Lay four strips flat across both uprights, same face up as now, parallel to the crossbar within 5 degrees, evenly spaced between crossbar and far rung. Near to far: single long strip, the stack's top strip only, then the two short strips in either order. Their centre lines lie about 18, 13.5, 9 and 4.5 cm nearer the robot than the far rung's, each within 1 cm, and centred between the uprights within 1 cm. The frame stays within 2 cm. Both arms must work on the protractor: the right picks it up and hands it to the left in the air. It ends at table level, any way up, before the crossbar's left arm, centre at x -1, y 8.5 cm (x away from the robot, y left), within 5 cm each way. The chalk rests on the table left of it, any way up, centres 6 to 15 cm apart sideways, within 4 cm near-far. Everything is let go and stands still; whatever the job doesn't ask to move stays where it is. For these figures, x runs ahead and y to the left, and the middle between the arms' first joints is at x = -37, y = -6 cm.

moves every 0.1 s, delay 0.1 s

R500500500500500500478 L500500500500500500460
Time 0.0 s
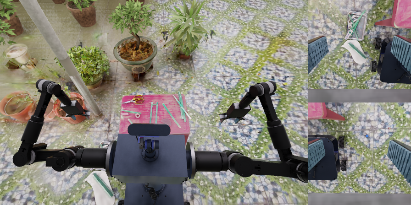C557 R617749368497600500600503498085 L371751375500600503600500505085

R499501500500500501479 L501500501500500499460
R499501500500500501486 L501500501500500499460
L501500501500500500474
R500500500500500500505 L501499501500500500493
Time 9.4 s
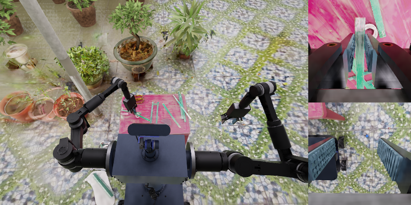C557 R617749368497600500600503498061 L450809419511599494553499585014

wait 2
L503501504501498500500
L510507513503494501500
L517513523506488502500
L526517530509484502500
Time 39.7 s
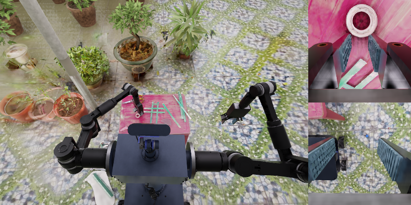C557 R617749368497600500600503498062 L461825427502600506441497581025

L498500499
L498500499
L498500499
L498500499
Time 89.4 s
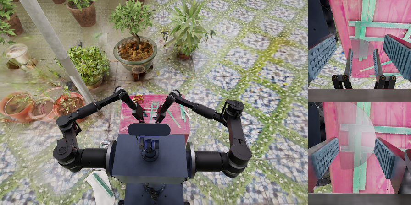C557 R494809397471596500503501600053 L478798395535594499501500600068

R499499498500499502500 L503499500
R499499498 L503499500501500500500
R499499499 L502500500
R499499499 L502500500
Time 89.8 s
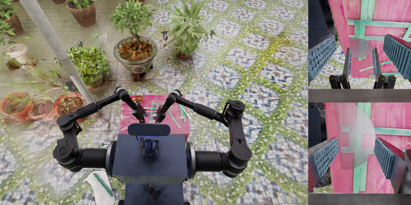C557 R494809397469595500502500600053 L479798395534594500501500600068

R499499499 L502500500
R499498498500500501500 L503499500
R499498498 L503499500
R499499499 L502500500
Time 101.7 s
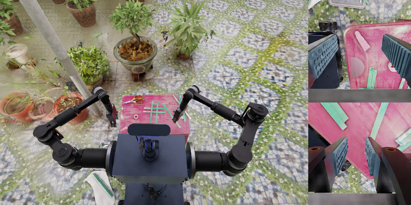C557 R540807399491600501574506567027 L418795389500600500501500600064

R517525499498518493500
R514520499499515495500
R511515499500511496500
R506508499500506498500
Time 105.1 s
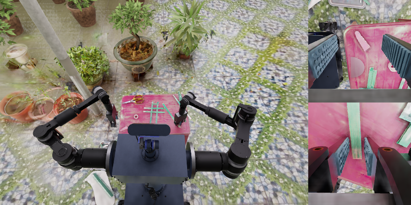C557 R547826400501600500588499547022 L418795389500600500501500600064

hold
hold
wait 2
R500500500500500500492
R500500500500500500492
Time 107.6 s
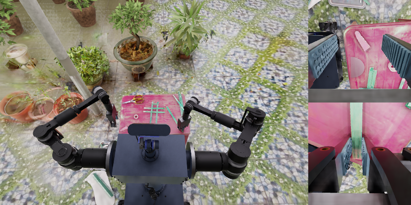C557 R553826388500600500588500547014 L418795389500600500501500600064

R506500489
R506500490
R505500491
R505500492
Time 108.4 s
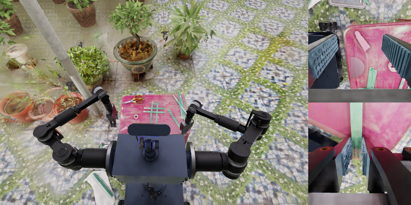C557 R557826381501600500588499547014 L418795389500600500501500600064

R502499495
R503499495
R503500496
R502500497
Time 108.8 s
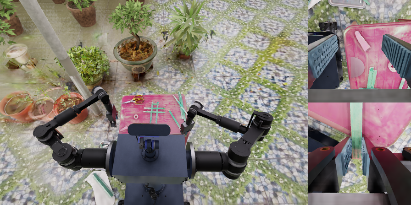C557 R558826379501600500588499547014 L418795389500600500501500600064

R501500497
R502500497
R502500498
R501500498
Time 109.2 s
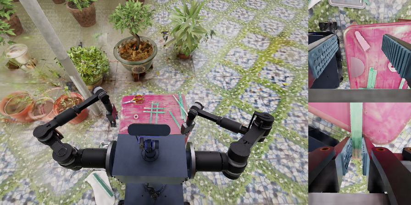C557 R558826378501600500588499547014 L418795389500600500501500600064

R501499498
R501499498
R501500498
R501500498
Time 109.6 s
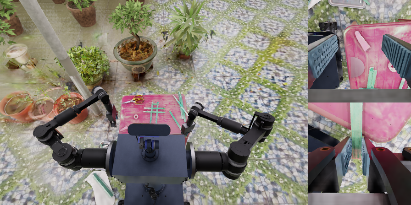C557 R559826377501600500588499547014 L418795389500600500501500600064

R501500498
R501500498
R501500498
R501499498
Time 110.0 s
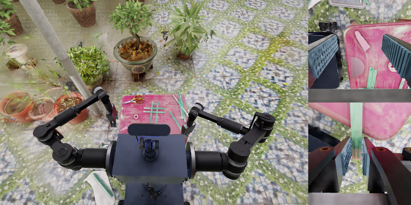C557 R559826376501600500588499547014 L418795389500600500501500600064

R501499498
R502500498
hold
hold
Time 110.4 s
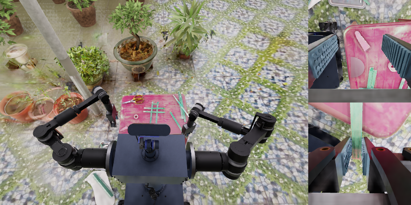C557 R559826375501600500588499547014 L418795389500600500501500600064

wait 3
R500501499
R501502498
R501501498500500500509
R500501499500500500509
R500501500500500500508
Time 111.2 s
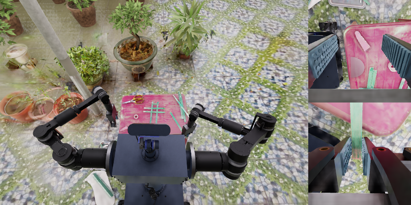C557 R560826375501600500588499547017 L418795389500600500501500600064

hold
hold
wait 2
R500502500
R500505500
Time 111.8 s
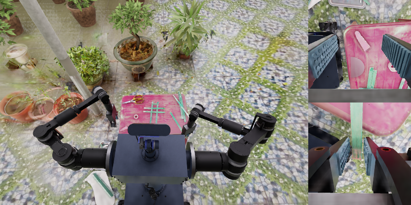C557 R560827374501600500588499547021 L418795389500600500501500600064

R500503500500500500491
R500501500500500500491
R500500500500500500493
hold
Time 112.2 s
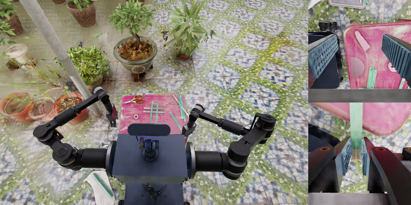C557 R560828374501600500588499547014 L418795389500600500501500600064

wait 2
R500496500
R500493500
R500489500
R500486500
R488473511500492500500
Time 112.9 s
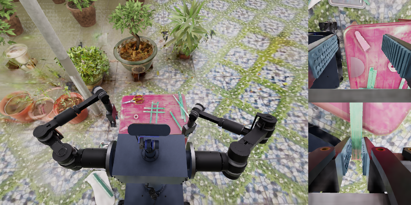C557 R560825374501600500588499547014 L418795389500600500501500600064

R476461521500483500500
R482474515500489500500
R495493504
hold
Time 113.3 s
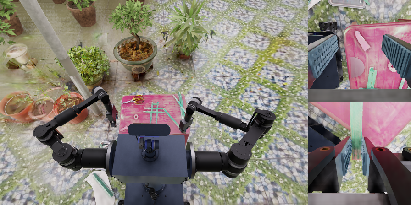C557 R554813380501600500580499560014 L418795389500600500501500600064

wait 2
R499501502
R496502507500496500500
R491503513500491500500
R486505519500488500500
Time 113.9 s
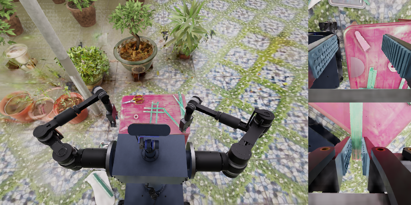C557 R553814383502600500576499565014 L418795389500600500501500600064

R481506522500485501500
R478506524500483501500
R475506526500482500500
R472505525500480500500
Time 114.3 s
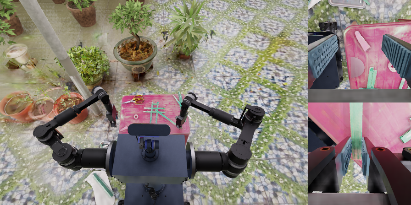C557 R546817392501600500560500580014 L418795389500600500501500600064

R471505524500480500500
R469505521500480500500
R470504518500481500500
R471502515500483500500
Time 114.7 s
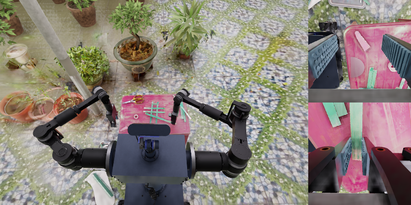C557 R534819402501600500532500595014 L418795389500600500501500600064

R474502512500484500500
R479501508500487500500
R484500506500491500500
R490500503500495501500
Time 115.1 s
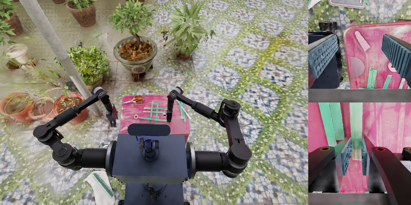C557 R523820408501600500509500600014 L418795389500600500501500600064

R496500501
hold
hold
hold
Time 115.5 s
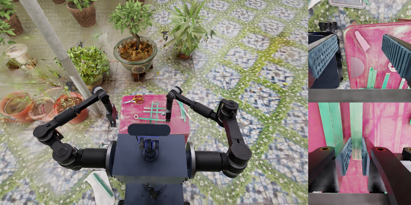C557 R522820408501600500508500600014 L418795389500600500501500600064

hold
R499506500500499500500
R499512501500498500500
R498514502500498500500
R498512501
R499508500
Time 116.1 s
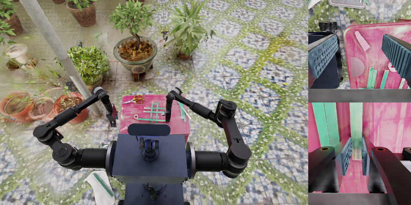C557 R521824409500600500506500600014 L418795389500600500501500600064

R500506500
R500503500500499500513
R500501500499499500513
R500500500500500500511
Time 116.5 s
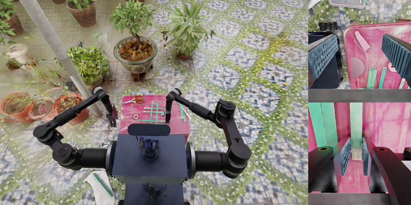C557 R521826409500600500505500600019 L418795389500600500501500600064

hold
hold
hold
hold
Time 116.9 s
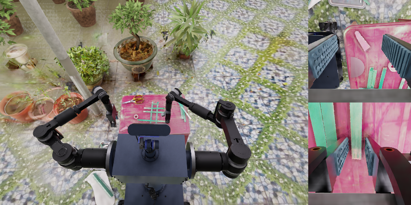C557 R521826409500600500505500600025 L418795389500600500501500600064

R500493500
R499485500
R515474503500509500500
R531466506500517499500
R523479506500510499500
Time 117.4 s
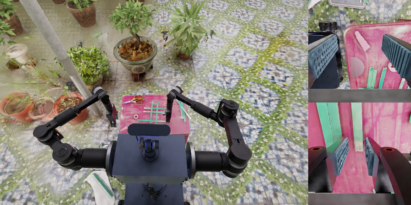C557 R525818409500600500514500599025 L418795389500600500501500600064

R506495503
hold
hold
hold
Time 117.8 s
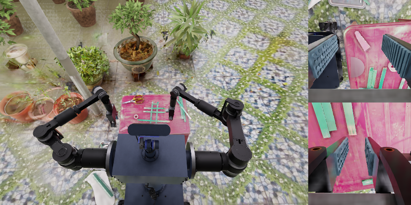C557 R529815411501600500520500598025 L418795389500600500501500600064

hold
R506501502500504500500
R522503508500513500500
R541505513500524500500
R557507516500532500500
R566508515500536500500
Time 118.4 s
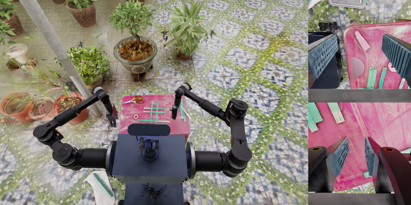C557 R541816414501600500545500589025 L418795389500600500501500600064

R569507512500537500500
R564505509500534500500
R550504505500527500500
R531503501500516500500
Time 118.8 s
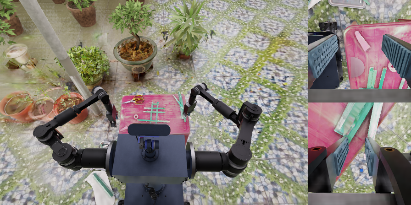C557 R570819418501600500586500551025 L418795389500600500501500600064

R512501500500506500500
R503500500
hold
hold
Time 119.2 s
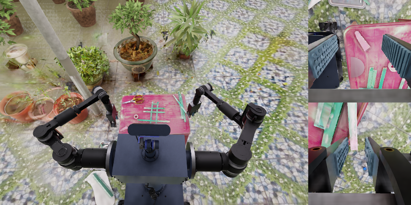C557 R574819418501600500589499546025 L418795389500600500501500600064

hold
R498505500500499500500
R496511499500498500500
R496513498500498500500
R498511498
R499509499
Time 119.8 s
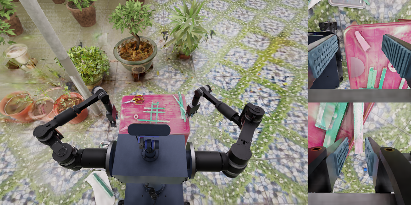C557 R572824417500600500588500548025 L418795389500600500501500600064

R500506500
R500504500
R500502500500500500484
R500501500500500500484
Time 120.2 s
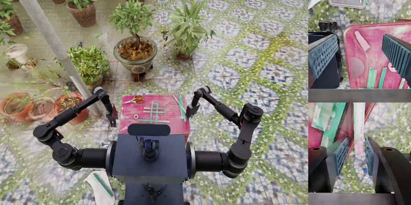C557 R572825417500600500588500548021 L418795389500600500501500600064

R500500500500499500489
hold
hold
hold
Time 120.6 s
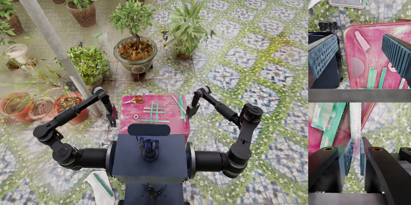C557 R572826417500600500587500549010 L418795389500600500501500600064

R500493500
R500485500
R486476501500492500500
R472469501500484500500
R466466501500481500500
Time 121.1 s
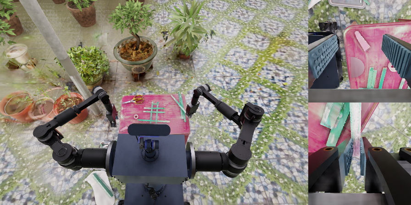C557 R567817418501600499581500559010 L418795389500600500501500600064

R466466501500481500500
R480480502501489500500
R494495501
hold
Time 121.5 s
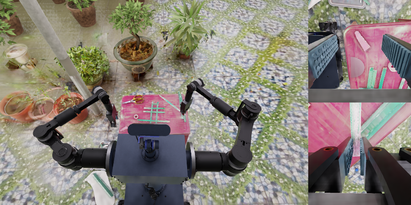C557 R557808418500600500569500572010 L418795389500600500501500600064

hold
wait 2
R496501501500498500500
R486505503500491500500
R473511504499483500500
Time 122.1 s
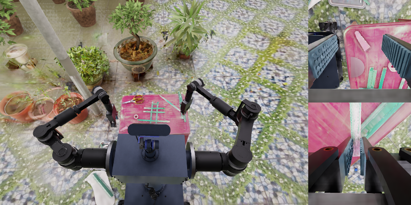C557 R556808419501600500567499575010 L418795389500600500501500600064

R461515503499477500500
R453517501500474500500
R451517498500473500500
R455514496500475500500
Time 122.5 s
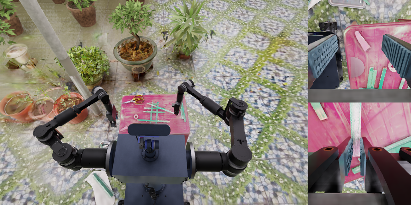C557 R540814420501600499536500593010 L418795389500600500501500600064

R463511495500481501500
R476507496500489501500
R491502498500496500500
hold
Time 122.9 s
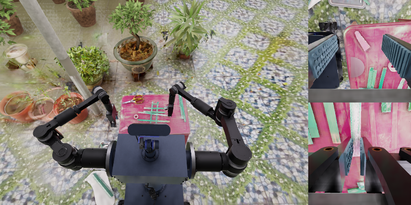C557 R527818419500600500513500599010 L418795389500600500501500600064

hold
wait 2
R500503500
R499506500
R499506500
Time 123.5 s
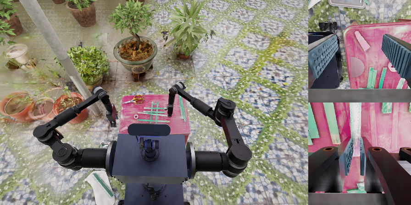C557 R527819419500600500513500599010 L418795389500600500501500600064

R499505500
R499505500500499500500
R499505500
R499504500
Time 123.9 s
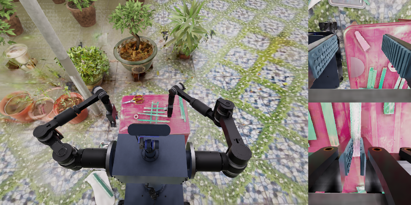C557 R526821419500600500512500599010 L418795389500600500501500600064

R500503500
R500503499
R500503500
R500503500
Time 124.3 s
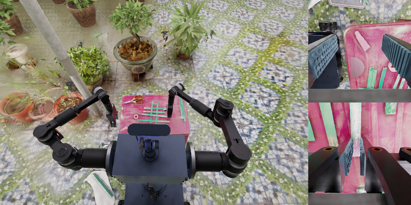C557 R526823419500600500512500599010 L418795389500600500501500600064

R500503500
R500502500
R500502500
R500503500
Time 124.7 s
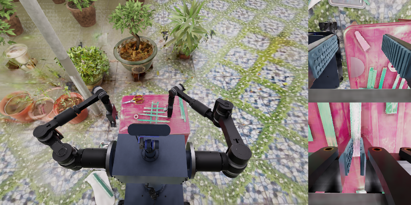C557 R526824419500600500512500599010 L418795389500600500501500600064

R499503499
hold
R500501500
R500502500
